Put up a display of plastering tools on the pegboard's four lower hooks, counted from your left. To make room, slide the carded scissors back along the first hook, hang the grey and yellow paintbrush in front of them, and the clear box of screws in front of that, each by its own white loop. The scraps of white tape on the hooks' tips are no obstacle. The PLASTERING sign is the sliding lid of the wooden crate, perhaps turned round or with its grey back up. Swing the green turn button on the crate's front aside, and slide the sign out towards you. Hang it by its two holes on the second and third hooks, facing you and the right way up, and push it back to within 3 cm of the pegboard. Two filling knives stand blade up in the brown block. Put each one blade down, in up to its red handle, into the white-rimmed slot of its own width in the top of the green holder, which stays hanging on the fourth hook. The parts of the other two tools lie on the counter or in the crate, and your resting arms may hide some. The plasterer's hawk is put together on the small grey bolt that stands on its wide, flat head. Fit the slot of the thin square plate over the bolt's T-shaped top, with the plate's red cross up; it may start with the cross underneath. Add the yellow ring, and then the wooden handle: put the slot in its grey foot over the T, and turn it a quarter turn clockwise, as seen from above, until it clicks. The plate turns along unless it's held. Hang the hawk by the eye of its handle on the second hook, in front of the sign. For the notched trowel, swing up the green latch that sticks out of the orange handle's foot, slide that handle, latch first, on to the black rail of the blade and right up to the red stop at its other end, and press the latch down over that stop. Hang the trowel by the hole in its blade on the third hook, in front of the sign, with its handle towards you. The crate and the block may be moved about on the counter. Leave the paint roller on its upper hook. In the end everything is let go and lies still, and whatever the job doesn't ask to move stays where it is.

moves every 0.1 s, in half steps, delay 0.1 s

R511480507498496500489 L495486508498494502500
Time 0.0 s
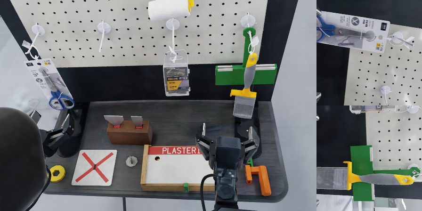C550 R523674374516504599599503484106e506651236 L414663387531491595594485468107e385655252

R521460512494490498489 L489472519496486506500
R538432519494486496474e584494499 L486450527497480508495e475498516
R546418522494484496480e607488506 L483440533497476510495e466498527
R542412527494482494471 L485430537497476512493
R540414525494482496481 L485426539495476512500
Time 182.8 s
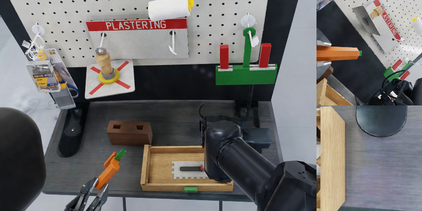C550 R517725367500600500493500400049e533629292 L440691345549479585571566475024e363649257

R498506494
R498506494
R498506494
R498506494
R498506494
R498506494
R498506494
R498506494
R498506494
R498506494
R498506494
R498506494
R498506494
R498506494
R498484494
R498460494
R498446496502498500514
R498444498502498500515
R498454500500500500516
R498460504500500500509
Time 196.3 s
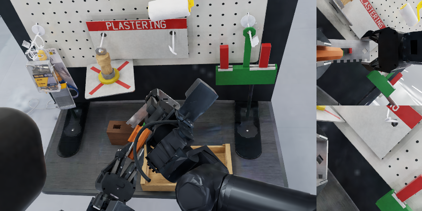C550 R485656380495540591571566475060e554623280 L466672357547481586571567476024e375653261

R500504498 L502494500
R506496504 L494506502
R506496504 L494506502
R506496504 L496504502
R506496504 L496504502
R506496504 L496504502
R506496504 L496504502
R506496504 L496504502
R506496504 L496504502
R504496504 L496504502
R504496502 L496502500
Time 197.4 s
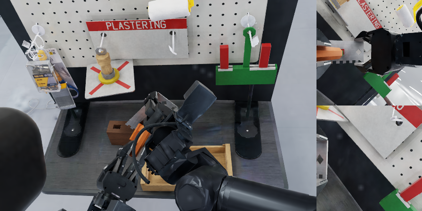C550 R484657379494541591571565475059e554623280 L467670357548480586571566476024e376653261

R502496502
R502498502
hold
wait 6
R500496502 L495504488502502498490
R502496500498498500490 L490506477504502498490
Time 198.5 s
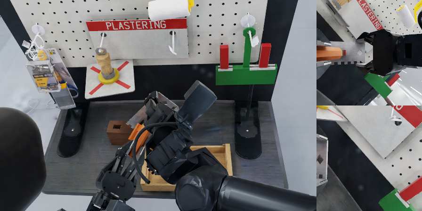C550 R484657379494541591572565475059e554623280 L466670358547480586571566477024e376653261

R502492500494490500490 L488516469508506497490
R504484500494484500490 L489516465512510495490
R508472501492478499490 L493518464519510490490
R506472500490474497490 L499512464525510488490
R508472503496484498490 L506512479513506493490
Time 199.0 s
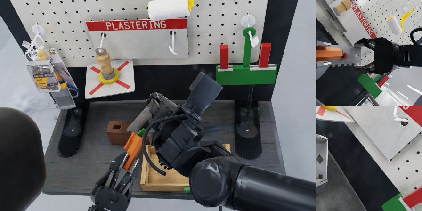C550 R485656378483548586575563480059e560616279 L463672349549465580575563481024e373652263

R506476504494484498490 L511504485514504495490
R500482498490478499490 L513498481519506490490
R508472503494482498490 L515504483517506493490
R506476504496484498490 L515500491518506495490
R502480500494482498490 L517496491518506495490
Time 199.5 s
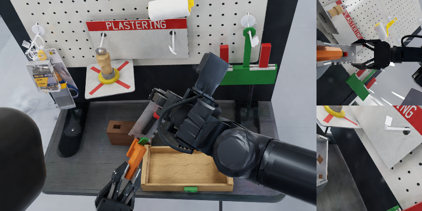C550 R486652377470555578578561487059e566607278 L464673344549451572579561488024e379653268

R504480502492482499490 L517496493518504497490
R506482506496490500490 L514496495510502497490
R506484506498492500490 L514496499508504497490
R502488500494486498490 L514496499512504497490e523494534
R502488504498492498490 L512496501508502499490e516494527
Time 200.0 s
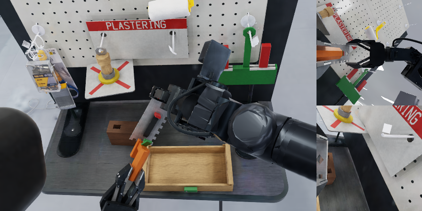C550 R486650376460560569580560494059e568602278 L466673343549441564581559493024e384653274

R505488508 L510496503
L504498500
hold
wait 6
L500502506502502500490
L499504512
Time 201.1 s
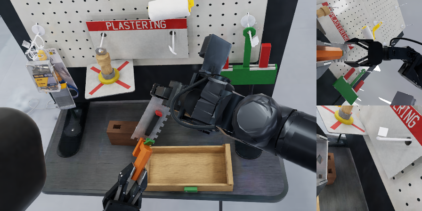C550 R486649377459560569580559495059e569600279 L467672343549440562580559493024e386652277

L501500510
L503496508504502498490
L503498508
L505498508
L504496506
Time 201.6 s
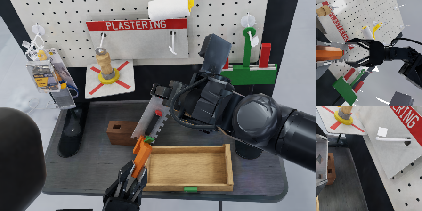C550 R486649377459560569580560495059e569600279 L467673345550438561581559493024e388651280

hold
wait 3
L498498502502502500490
L496498504
L496498504
hold
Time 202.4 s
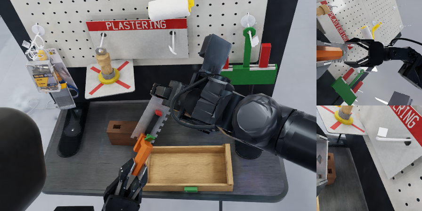C550 R486649377459560569580560495059e569600279 L468672346550437560581558493024e389651281

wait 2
L500498502
L502496504502502500490
L502494506
L504492506
L504494502
L502496502
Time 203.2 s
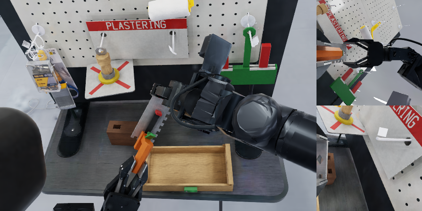C550 R486649377459560569580560495059e569600279 L468671347551437558581559493024e389650282

hold
hold
L504496504
L507492508500502500490
L511484509
L515482511502502500490
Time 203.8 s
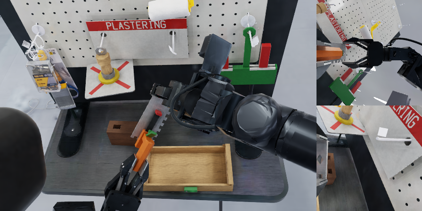C550 R486649377459560569580560495059e569600279 L469670348551437558581559492024e389650283

L517480513
L517478515
L517476513
L517476513
L517478513
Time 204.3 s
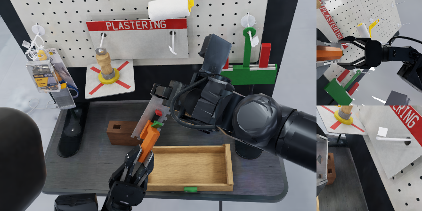C550 R487649377459560569580559495059e569600279 L473665351552437557580559492024e389650284

L517478511
L513482509
L513482507e501494516
R496502498 L508488505e501494516
R496502496 L506490504
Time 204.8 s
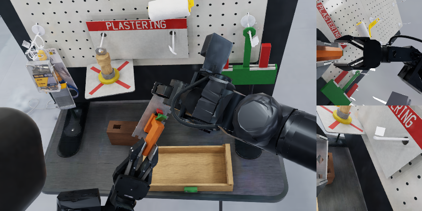C550 R487648377460560569580559495059e569600279 L475662353552437558581559492024e390649285

L502496502
hold
hold
R500500498500500500514
R500500498500500500511
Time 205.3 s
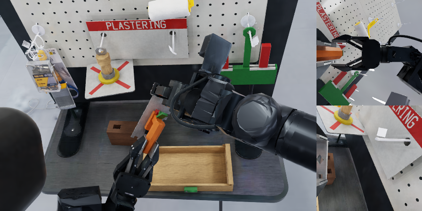C550 R486648377459560569580559496060e569600279 L476661353552436557581559492024e390649286

R500502500500500500508
R504502502
R506500498506506500500
R506498494512512497500
R505498486518518497500
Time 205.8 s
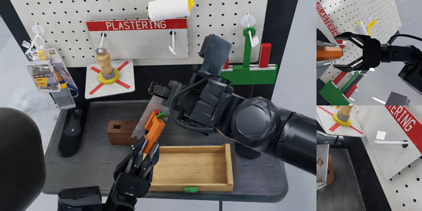C550 R486647377461558572580559496069e569601278 L476661353552437557581559492024e390649286

R503498482524522496500
R502502478520522496500
R498506478516518499500
R500500478514514499490
R502502474510510497490
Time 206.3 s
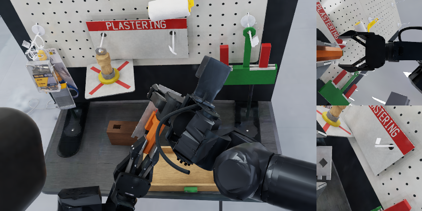C550 R488645373477543587581558493068e568607274 L476661353552437557581559492024e390649286

R502498470504504500471
R503494466500502500476
R509490465500502500463
R507490463500500500475
R507496467500500498468
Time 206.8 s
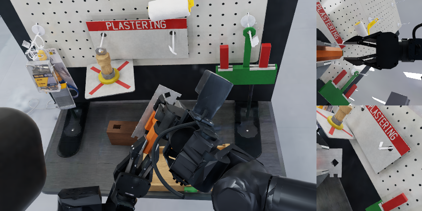C550 R488643365479540589581558493026e569608271 L476661353552437557581559492024e390649286

R504498472500502498480
R494514476498502500491
R482526479
R486528495
R493522511
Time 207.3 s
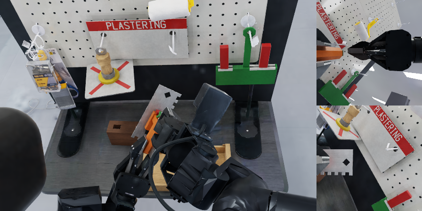C550 R486645359480541589581558492000e569609268 L476661353552437557581559492024e390649286

R502510528
R505502536e491512509
R505496540e491510509
R505500534
R502506526
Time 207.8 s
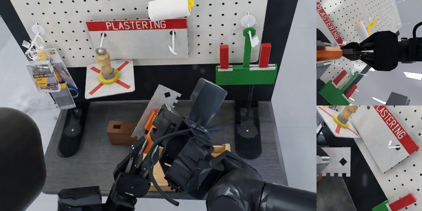C550 R485647365480541589581558492000e567612270 L476661354552437557581559492024e390649286

R502504524
R505498518502500500519
R509492511502500500519
R513488509502502498535
R511486509502502498524
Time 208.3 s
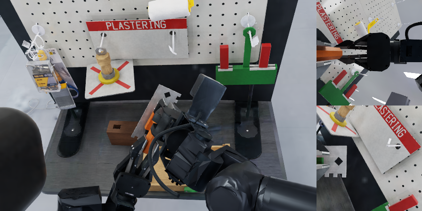C550 R486648369479541589581558492019e566612272 L476661354552437557581559492024e390649286

R511486509502502500534
R513486509502502500523
R509490513500502500530
R507492517500500500519
R504498526502500500512
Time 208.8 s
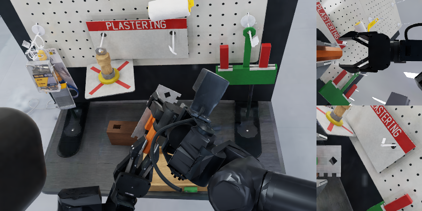C550 R487646370480542589581558492066e567611272 L476661354552437557581559492024e390649286

R500504530
R498506528
R500504524
R502502522
R502502520
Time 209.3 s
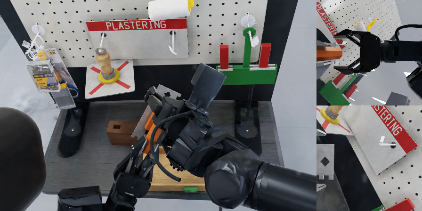C550 R486648375479541589581558492073e565612275 L476661354552437557581559492024e390649286

R501502518
R501502518
R501502516
R503500512502502500473
R503498508502502500473
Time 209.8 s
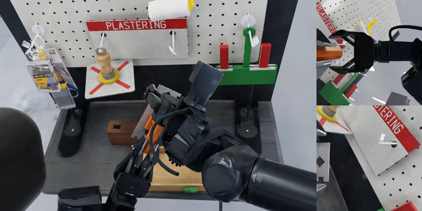C550 R486649378479541589581558492070e563613277 L476661354552437557581559492024e390649286

R504496506500502500481
R504496504500500500488
R502496504502500500488
R502496504502502500488
R504496504
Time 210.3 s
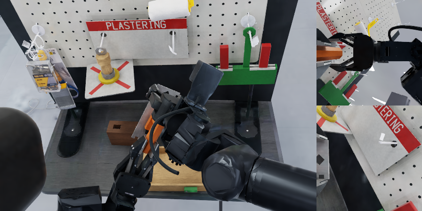C550 R486649379479541589581558492060e563613277 L476661354552436557581559492024e390649286

R504496504
R504496504
R502496504
R502496504
R502498504
R502498504
R502496504
R502496504
R502498502
R502498502
R502496504
R502498504
R502498504 L500500500502502500514
R502498502 L500500500502502500514
R502498502 L498500502500500500512
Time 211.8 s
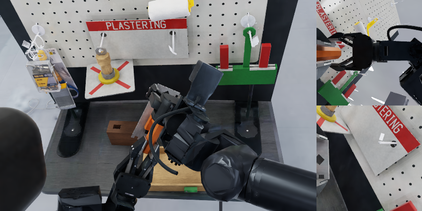C550 R486649379480541589581558492060e563614277 L476661353552436556581559492029e390649286

R502498504 L496500504
R502498502 L485514491
R502498502 L472530480
R506488504506496494490 L460540471
R510480505509494487490 L453540470
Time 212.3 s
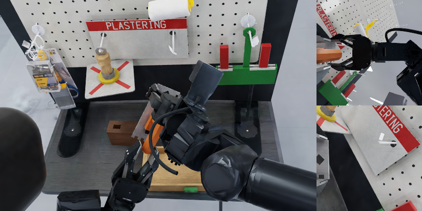C550 R486649379480541589581558492060e563614277 L475663351552435556581558492037e389649286

R517468509514492479490 L442530472
R519462511516490477490 L432522475
R521460510516490477490 L422512482
R521458510518490475490 L421508484
R515468509515492483490 L439504491
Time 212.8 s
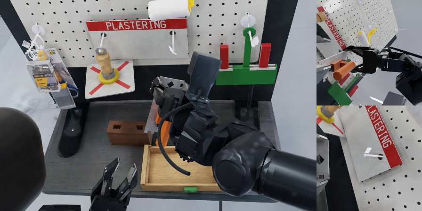C550 R489642380479534592591541506060e567608276 L459668343552436556581558491037e378650281

R517466509515492481490 L445504492
R519462509518488475490 L445500492
R523454512520488472490 L460502497
R523454512520488472490 L482504503e497504484
R519458509516490477490 L494500504e507506485
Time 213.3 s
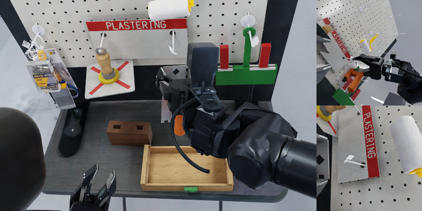C550 R493634382475525594596520520060e570602275 L449669341553436556580559491037e369648278

R519466509515492481490 L494502504
R510478505509496489490 L496502502
R509484507507498491490 L496500504
R507484509507496489490 L496500504
R505488514506496494490
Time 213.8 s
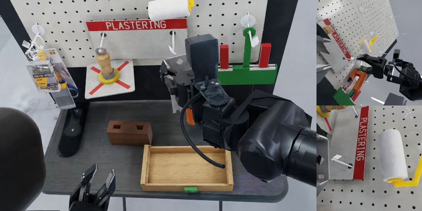C550 R496628383472520594596505527060e572598274 L448669341552436556581559492037e370649276

R503494516
R497498518502500498490 Le507506487
R495498518 Le509506485
R495498516
R499496512
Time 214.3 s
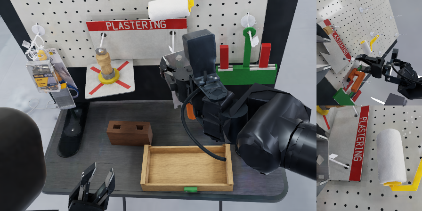C550 R495628386471520594596503529060e571598275 L448668342552436556581559492037e370650275

R501496508
R502494506
R502494504
R502494504
R502494502
R502494502
R502494504e498508498
R502496504
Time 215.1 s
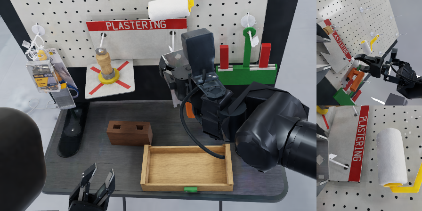C550 R495628387471519594596502529060e571599276 L448669341552436557581559492037e370650274

hold
hold
R502496502
R502496502
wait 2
R500500506500502498490
R501504510496504498490
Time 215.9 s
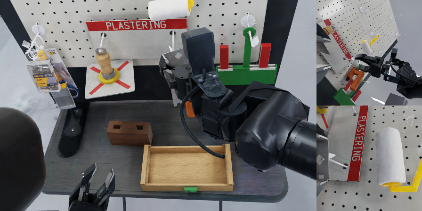C550 R495628387472519594596502528060e570600276 L448669341552436557581559492037e370650274

R499502512494506500490
R499498514496506500490
R497498512
R497500512
R497500512
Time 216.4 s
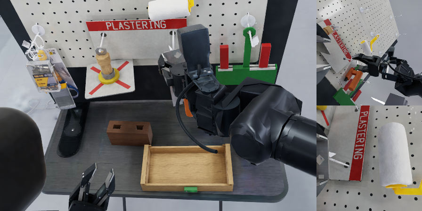C550 R495629390475523594597503525060e569601278 L448669341552436557581559492037e370650274

R495500512
R495500514506506502490
R495500516512512503490
R495506514512514503490
R497508514512514503490
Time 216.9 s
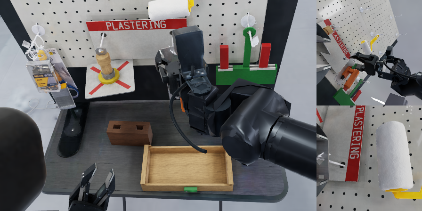C550 R493629393480517596598502520060e566604281 L448669341552436557581559492037e370650274

R499504512512512503490
R501502510512512503490
R503502512516514503490
R503502514522516502490
R503504514520516502490
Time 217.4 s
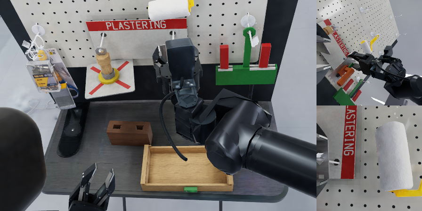C550 R493629396489505599599503510060e561610284 L448669341552436557581559492037e370650274

R503504512518514503490
R503504508514510503490
R502504506508508501490
R502508504504506500490
R500508504504504502490
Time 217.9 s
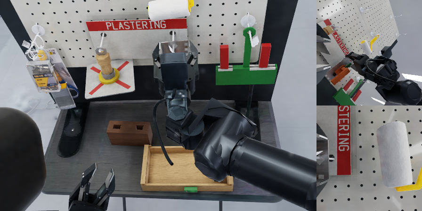C550 R494629398500490599600503500060e554617286 L448669341552436557581559492037e370650274

R500508502
R500506500
hold
hold
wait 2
R500500500500500500521
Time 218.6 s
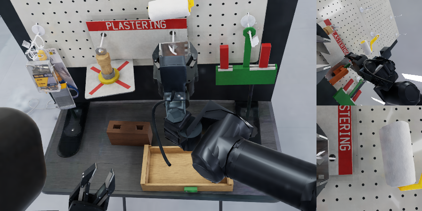C550 R494630399502488599600504498060e553619287 L448669341552436557581559492037e370650274

R500500500500500500521
R500500500500500500516
R500500498
R498504474
R498508450
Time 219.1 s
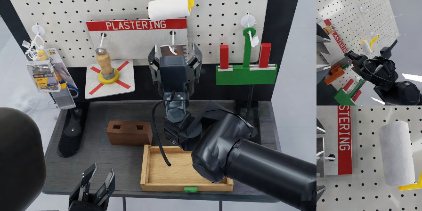C550 R494629398502488599600504498079e553619286 L448669341552436557581559492037e370650274

R497516434
R498516428
R500520428
R504524429496498498500
R515536433494496498500
